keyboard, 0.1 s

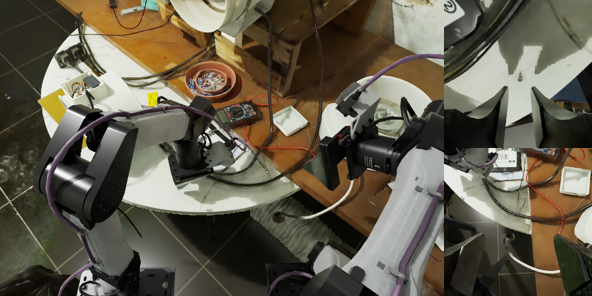R 202 487 319, -58 51 64, 74 0 67, 87. L -107 698 368, 4 100 0, 28 -1 -96, 27. Camera 697, 0 83 56, 100 0 0

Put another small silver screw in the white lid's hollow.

L> f3
